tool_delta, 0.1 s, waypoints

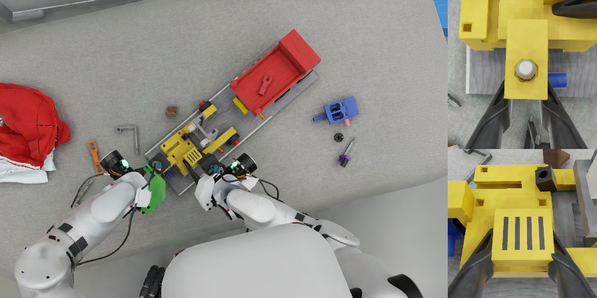R -53 965 69, -62 49 62, 75 14 64, 30. L -118 964 44, 41 82 40, 66 3 -75, 19. Camera 1023, 1 100 9, 100 -1 0

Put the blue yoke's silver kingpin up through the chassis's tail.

R497499502499500497470 L496499504500503500481
